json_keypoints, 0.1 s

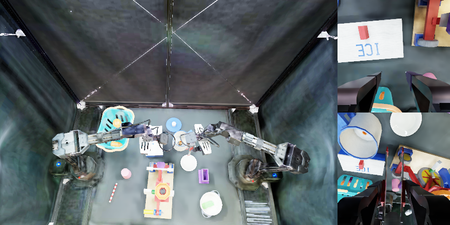R 83 -124 240, -12 48 -87, -96 -26 -2, 36. L 107 111 166, -1 0 -100, -100 2 1, 38. Camera -229 5 1247, 44 -1 -90, 2 -100 2
{"right": {"points": [96.8, -181.4, 344.5, 109.6, -116.7, 240.4, 56.0, -131.4, 239.5]}, "left": {"points": [108.8, 110.4, 286.2, 78.3, 111.1, 166.6, 135.8, 109.9, 165.8]}}

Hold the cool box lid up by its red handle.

{"right": {"points": [96.7, -180.7, 341.9, 107.9, -117.1, 237.5, 57.7, -130.9, 236.7]}, "left": {"points": [133.0, 80.1, 276.3, 102.7, 84.3, 156.6, 161.5, 84.6, 156.2]}}
